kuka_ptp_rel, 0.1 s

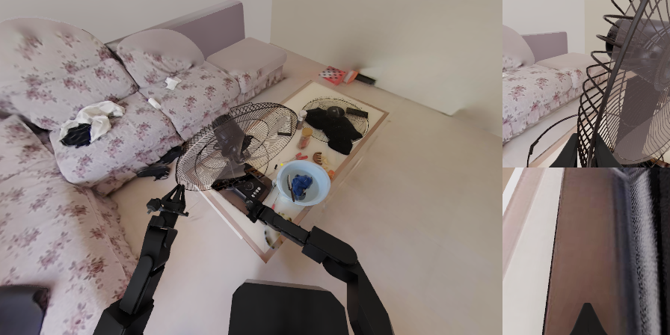R joints -69 -9 85 -52 -69 -3 35, 664 244 50, 39 64 -67, 85 -52 0, 0. L joints 50 -78 -31 102 82 12 -20, 620 456 399, 100 -9 3, -9 -100 0, 12. Torso joints 280. Base. Camera 419 162 908, 50 8 -86, 8 -100 -4

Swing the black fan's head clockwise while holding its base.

R: PTP_REL {A1 0.02, A2 0.04, A3 -0.01, A4 -0.10, A5 0.01, A6 -0.06, A7 0.02}
L: GRIP(1.7)
